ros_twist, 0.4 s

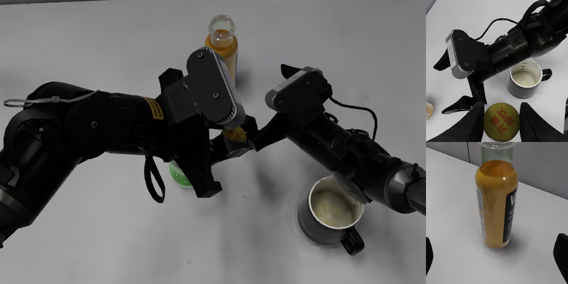R 429 -57 131, 74 54 -41, 59 -81 0, 99. L 286 -2 309, 20 -68 -71, -96 -27 -1, 30. Camera 21 29 940, 38 -1 -93, -3 -100 0

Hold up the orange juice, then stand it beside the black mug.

right_twist: {linear: {x: 0.007, y: 0.003, z: 0.000}, angular: {x: 0.01, y: 0.00, z: 0.00}}
right_gripper: {position: 0.099}
left_twist: {linear: {x: -0.002, y: -0.002, z: -0.003}, angular: {x: -0.01, y: 0.00, z: -0.05}}
left_gripper: {position: 0.000}
